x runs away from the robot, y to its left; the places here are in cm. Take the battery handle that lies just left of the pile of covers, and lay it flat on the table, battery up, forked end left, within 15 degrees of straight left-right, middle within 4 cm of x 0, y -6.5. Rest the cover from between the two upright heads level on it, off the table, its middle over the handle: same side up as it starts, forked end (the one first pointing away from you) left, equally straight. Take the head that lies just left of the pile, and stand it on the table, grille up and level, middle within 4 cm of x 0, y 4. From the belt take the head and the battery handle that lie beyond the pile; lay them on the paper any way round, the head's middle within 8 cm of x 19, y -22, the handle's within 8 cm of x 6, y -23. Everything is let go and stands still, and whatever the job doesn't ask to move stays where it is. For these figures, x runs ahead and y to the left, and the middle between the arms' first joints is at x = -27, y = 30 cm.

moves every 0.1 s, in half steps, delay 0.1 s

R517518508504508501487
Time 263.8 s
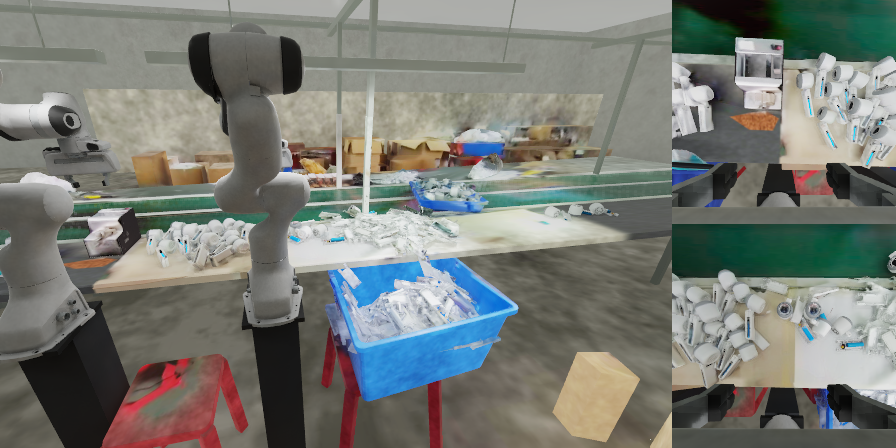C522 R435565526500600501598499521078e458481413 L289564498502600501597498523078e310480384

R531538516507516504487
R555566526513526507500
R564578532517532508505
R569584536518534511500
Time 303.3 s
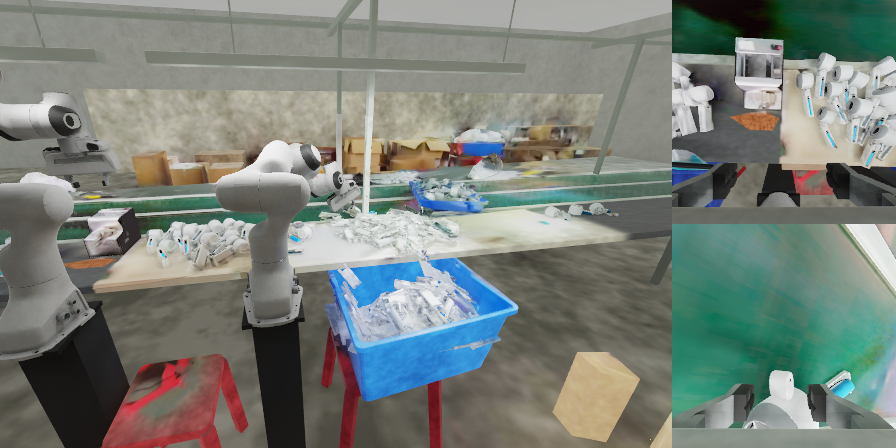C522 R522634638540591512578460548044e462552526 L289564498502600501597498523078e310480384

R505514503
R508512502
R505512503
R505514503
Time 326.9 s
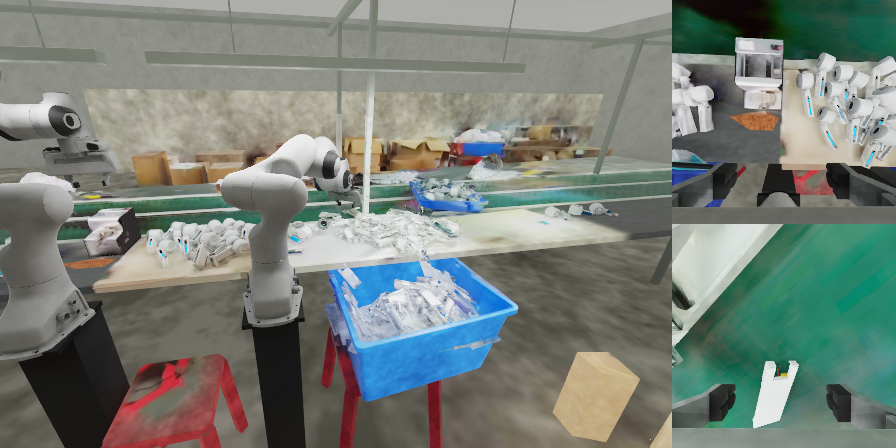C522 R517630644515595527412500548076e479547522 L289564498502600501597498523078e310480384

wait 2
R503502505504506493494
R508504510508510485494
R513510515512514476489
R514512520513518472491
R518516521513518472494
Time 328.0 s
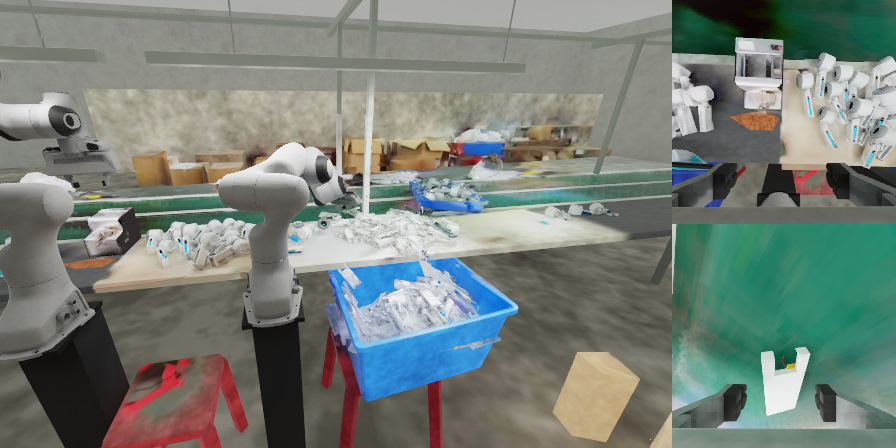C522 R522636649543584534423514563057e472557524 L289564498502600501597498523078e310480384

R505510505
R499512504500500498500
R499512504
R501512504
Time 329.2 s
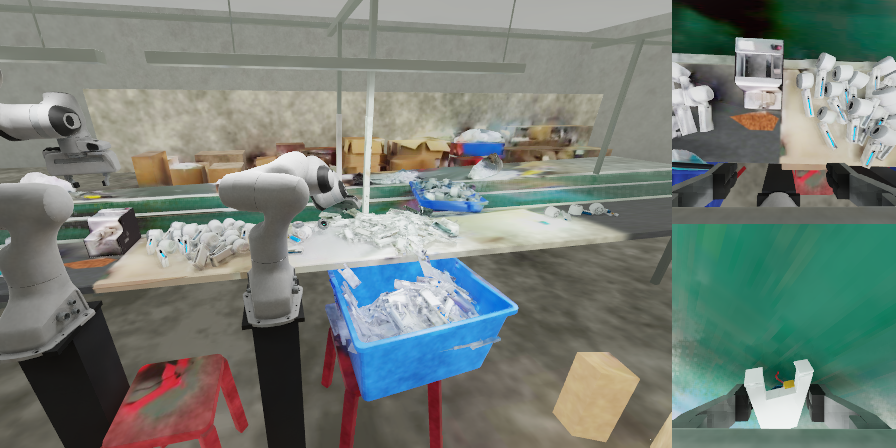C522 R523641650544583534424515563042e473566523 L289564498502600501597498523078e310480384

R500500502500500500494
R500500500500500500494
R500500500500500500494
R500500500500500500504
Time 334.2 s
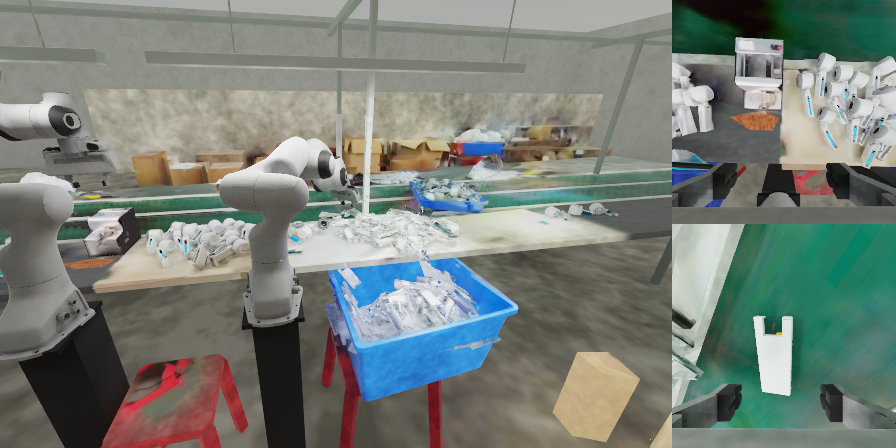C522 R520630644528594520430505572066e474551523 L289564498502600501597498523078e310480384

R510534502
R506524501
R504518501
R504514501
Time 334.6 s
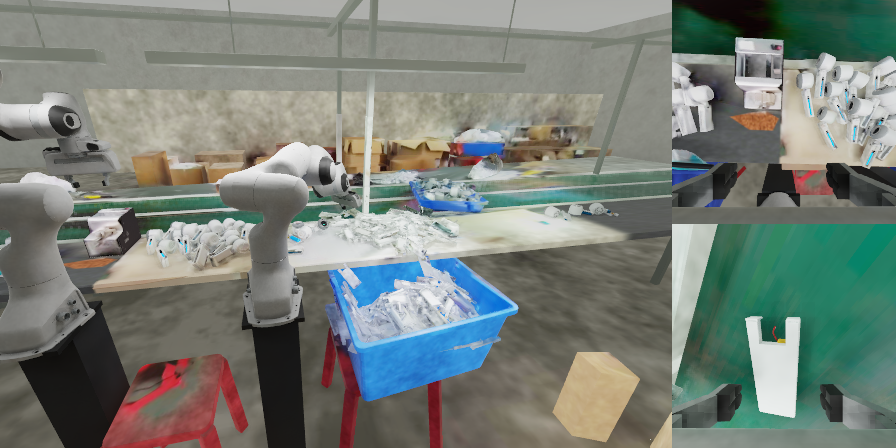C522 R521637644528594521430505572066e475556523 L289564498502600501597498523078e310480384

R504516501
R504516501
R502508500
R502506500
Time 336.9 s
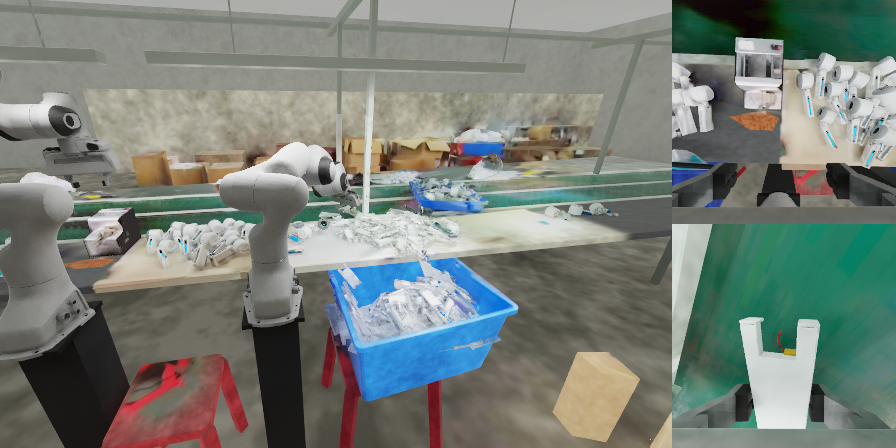C522 R520633645528594522432504573042e473552523 L289564498502600501597498523078e310480384

R454418452498520501500
R458430422498524501500
R462440410500526502500
R472458396500526502500
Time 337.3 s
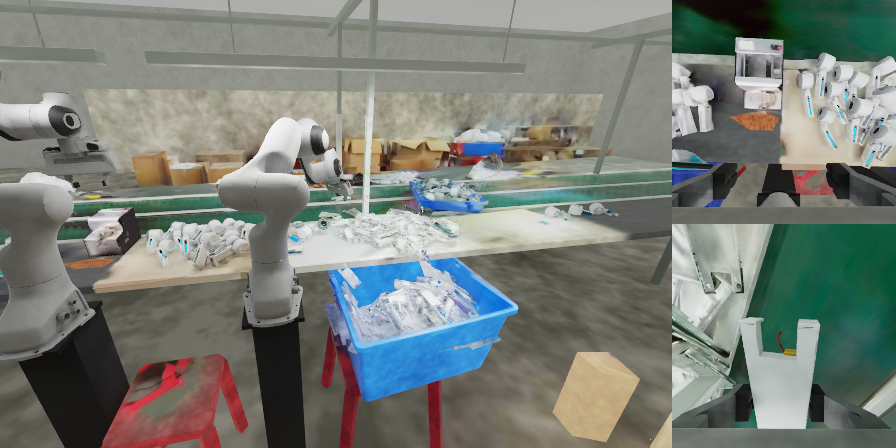C522 R512618636529594516442504581042e468529521 L289564498502600501597498523078e310480384

R473466390500526500500
R477476385500526500500
R477480385500526500500
R482492382500526500500
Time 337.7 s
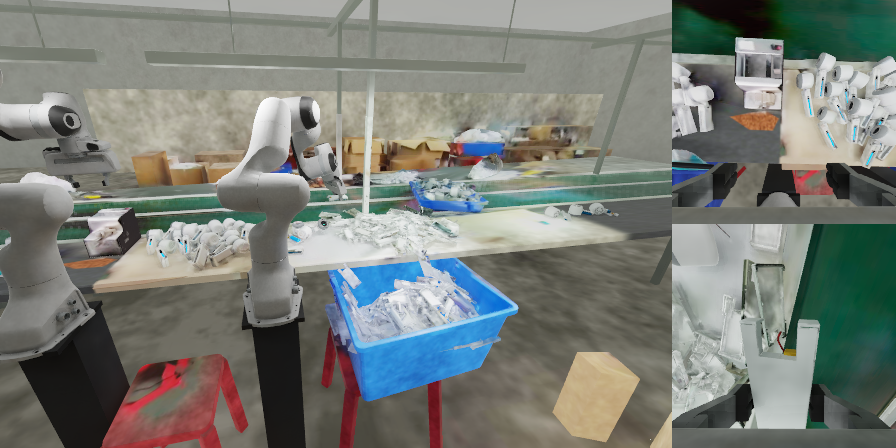C522 R506610611530595509461504592042e461505508 L289564498502600501597498523078e310480384

R484498383500526500500
R483504385500526498500
R485506385500524498500
R485514387500524498500
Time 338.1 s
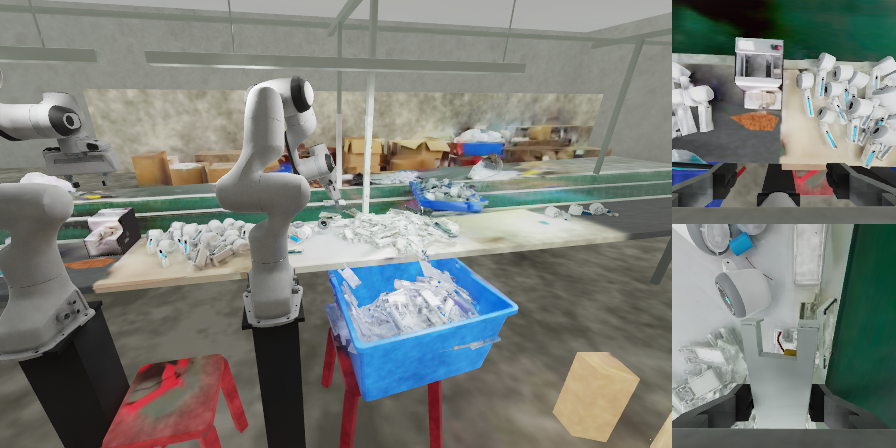C522 R503610590530595502478504598042e457493498 L289564498502600501597498523078e310480384

R485520387500526498500
R486526389501526496500
R486530391501526496500
R485538393501526496500
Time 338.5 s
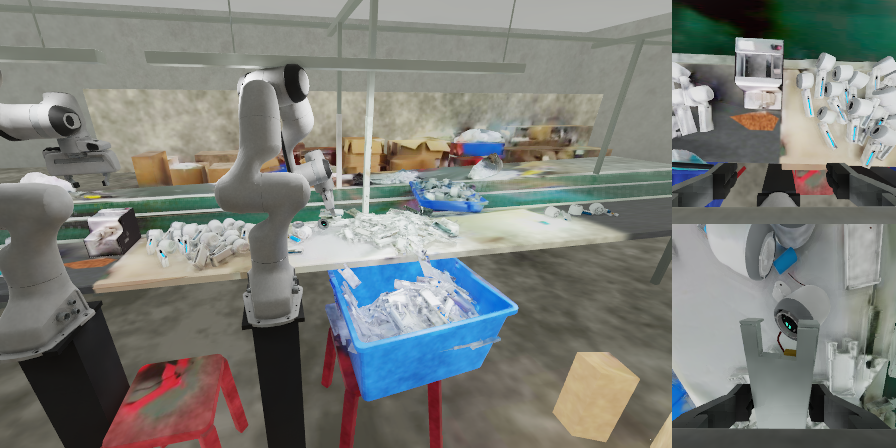C522 R499615563532595495500505600042e455486488 L289564498502600501597498523078e310480384

R486542398501524496500
R485546412501522496500e503498495
R487546420501522496500e503504505
R491538444501516496500
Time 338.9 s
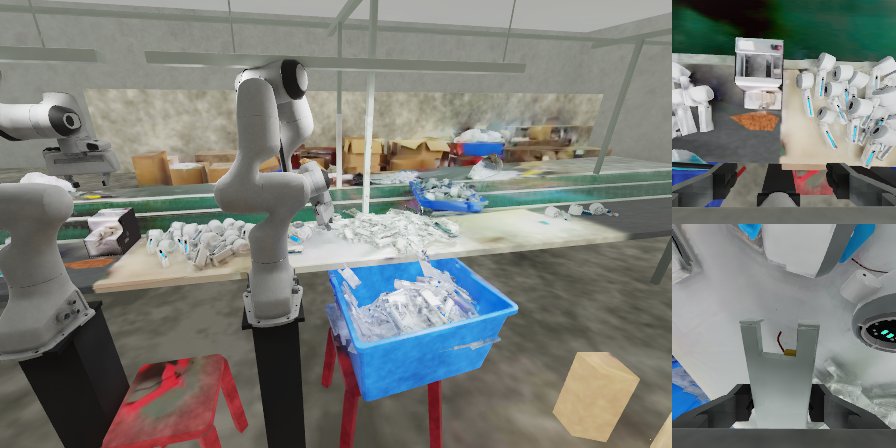C522 R496623544532594489517505598042e454484485 L289564498502600501597498523078e310480384

R494534459501510496500
R495522480501506496500
R499512489500504498500
hold
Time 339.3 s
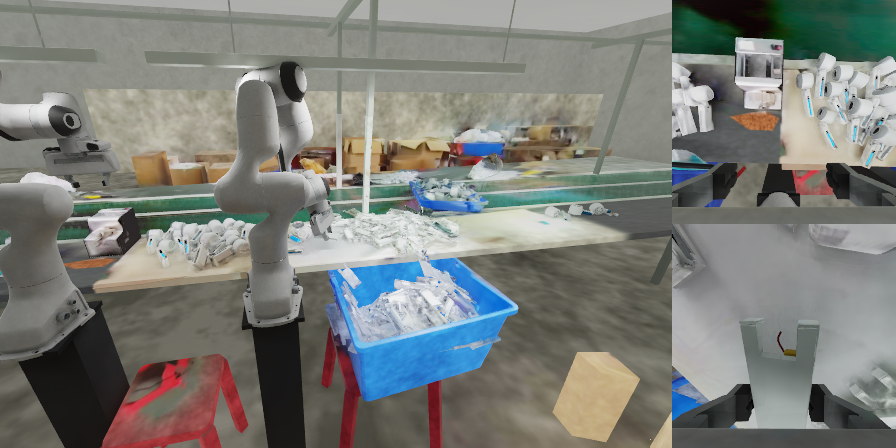C522 R495630534533593486527505596042e453485488 L289564498502600501597498523078e310480384

hold
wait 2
R500510500
R500520500
R500518500
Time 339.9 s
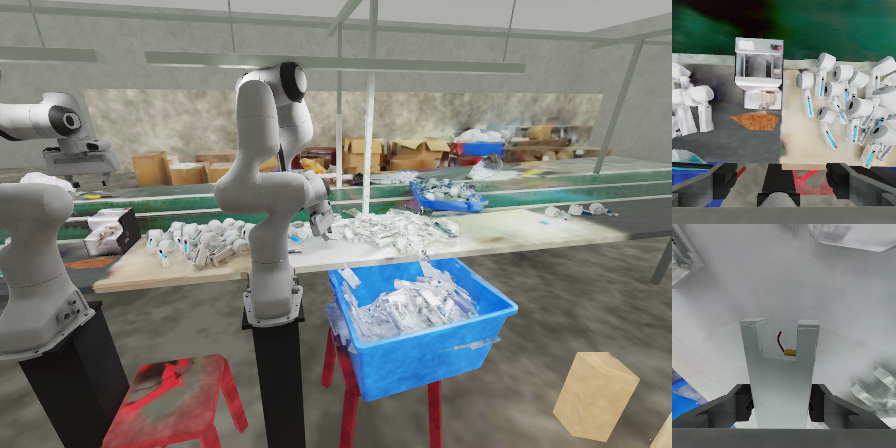C522 R495631533533593486527505596042e453486489 L289564498502600501597498523078e310480384

R501516504
R501512502
R500518500
R500518500
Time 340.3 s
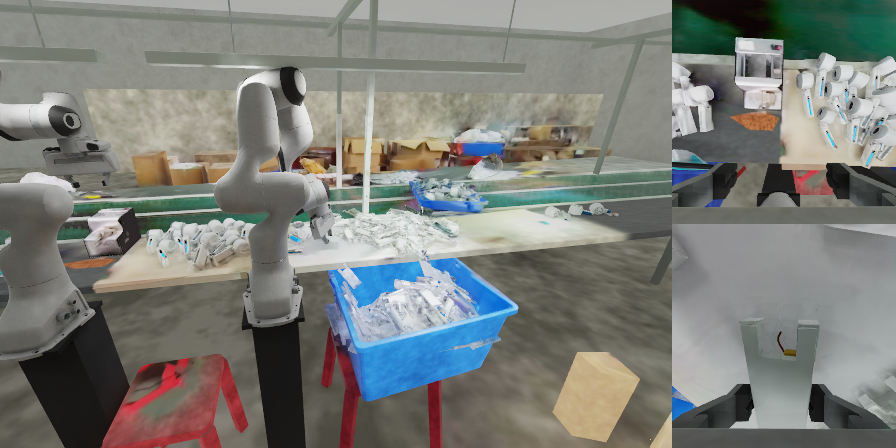C522 R495634534533593486527505596042e452488492 L289564498502600501597498523078e310480384

R499510504
R500510502
R500514502
R500512500
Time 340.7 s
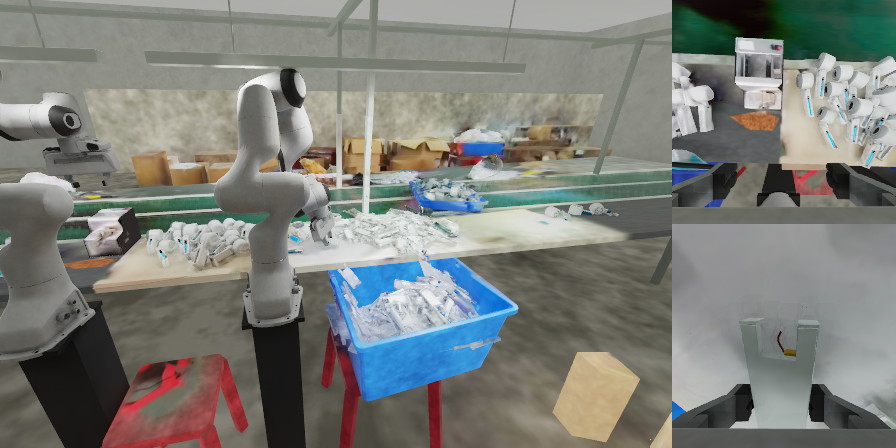C522 R495636534533593486527505596042e452490494 L289564498502600501597498523078e310480384

R500506502500500500515
R500500502500500500515
R500500500500500500512
hold
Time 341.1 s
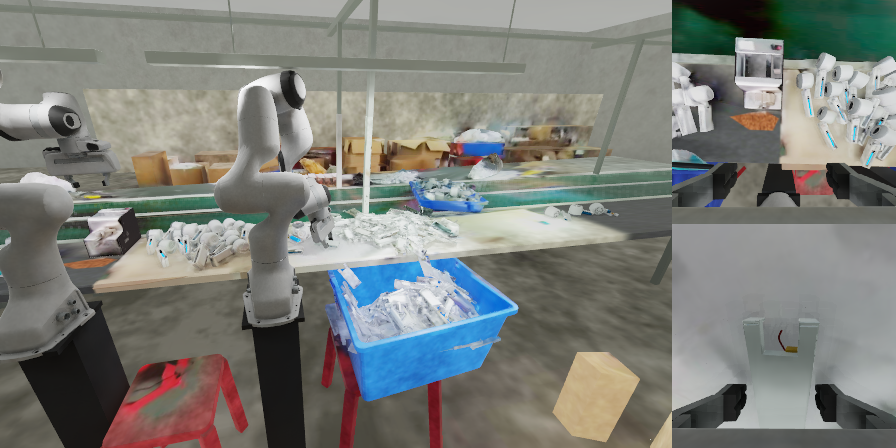C522 R495638534533593486527505596057e452491496 L289564498502600501597498523078e310480384

hold
hold
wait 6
R496480501
R493462504
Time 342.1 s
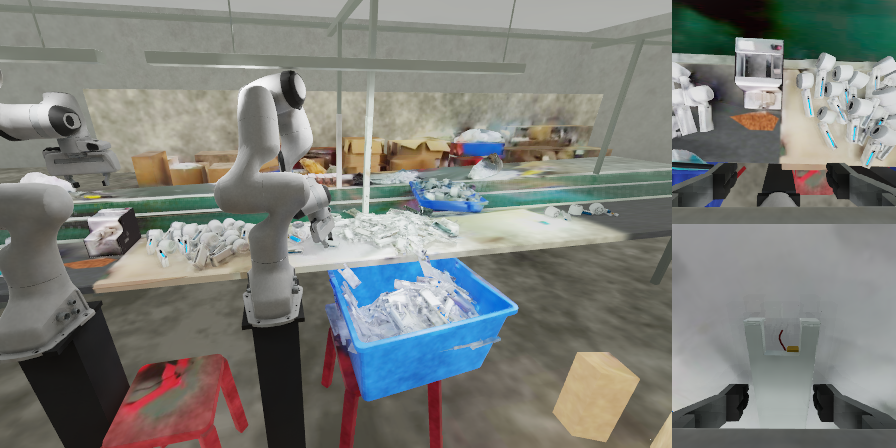C522 R495637534533593486527505596054e452490494 L289564498502600501597498523078e310480384

R475430510
R462416511502500500500
R440406518
R431406520504500501500
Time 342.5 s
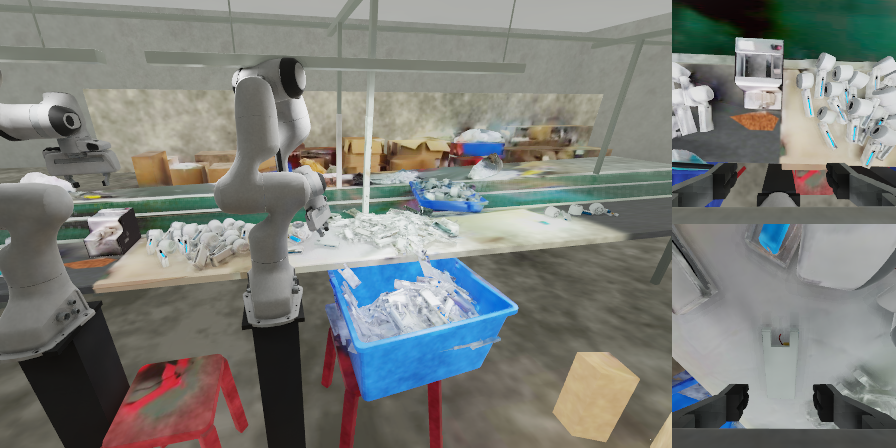C522 R489623537533594488527503596054e453482481 L289564498502600501597498523078e310480384

R430410524
R433418521504502501500
R451436517
R459452515
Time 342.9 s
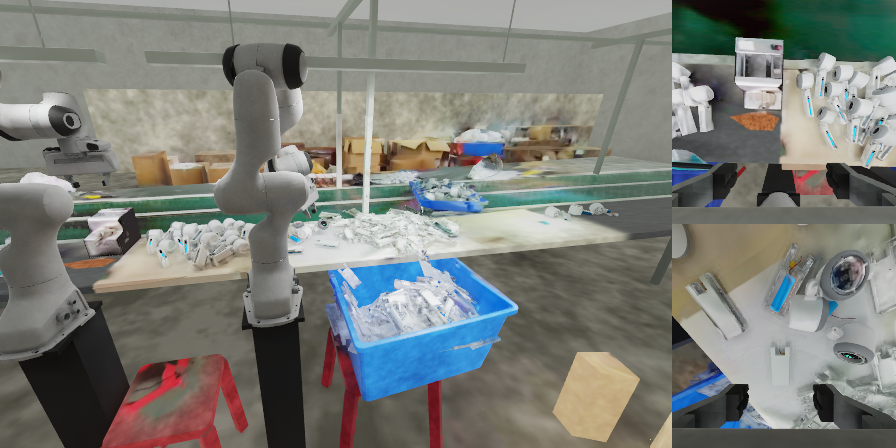C522 R475605541533594490527501596054e456475463 L289564498502600501597498523078e310480384

R478474507
R484484504
R494494501
hold
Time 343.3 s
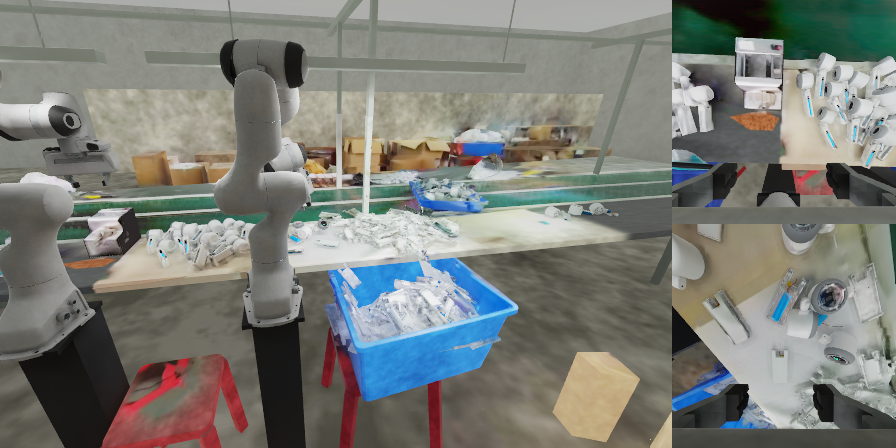C522 R471599543533594490527501596054e457475458 L289564498502600501597498523078e310480384

hold
hold
hold
hold
hold
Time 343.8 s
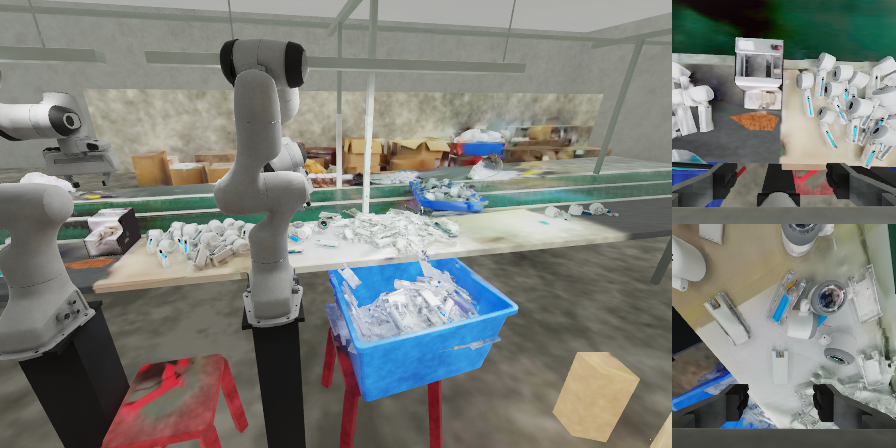C522 R471599543533594490528501596054e457475458 L289564498502600501597498523078e310480384

hold
hold
hold
hold
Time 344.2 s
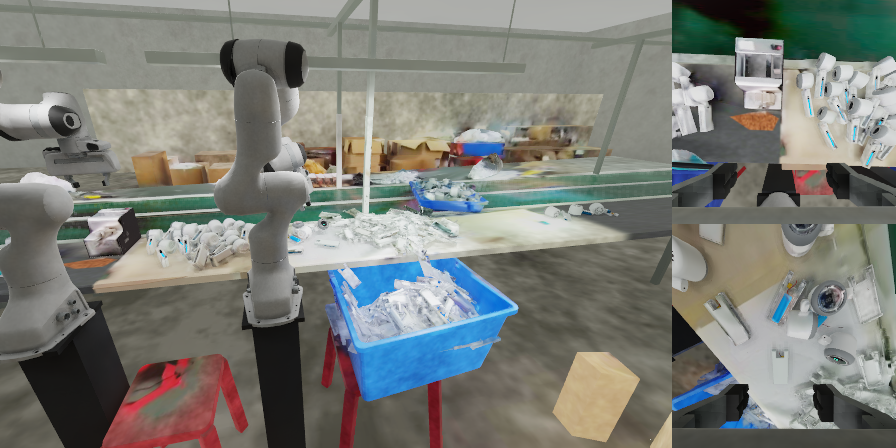C522 R471599543532594490527501596054e457475458 L289564498502600501597498523078e310480384

hold
hold
hold
hold
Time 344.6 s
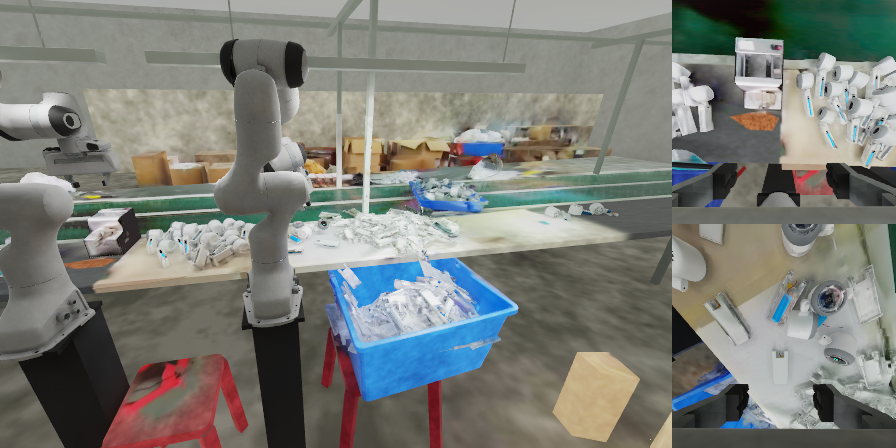C522 R471599543532594490527501596054e457475458 L289564498502600501597498523078e310480384

done
